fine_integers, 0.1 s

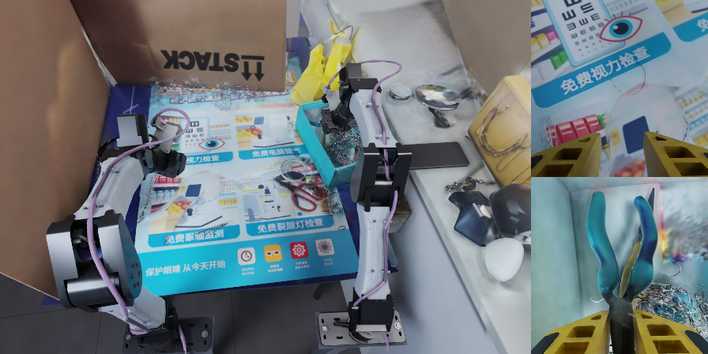R 552 -227 99, 33 12 -94, 23 -97 -5, 14. L 412 230 146, 59 -24 -77, -35 -94 2, 27. Camera -114 12 837, 56 -3 -83, -4 -100 1
55230,-22667,9899,-29893,-3368,-5320,1428,41200,22961,14624,27866,-4835,9999,2737

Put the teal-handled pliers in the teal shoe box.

55470,-22198,9016,-29843,-3590,-4895,0,41662,23468,15089,27446,-5893,10105,2836
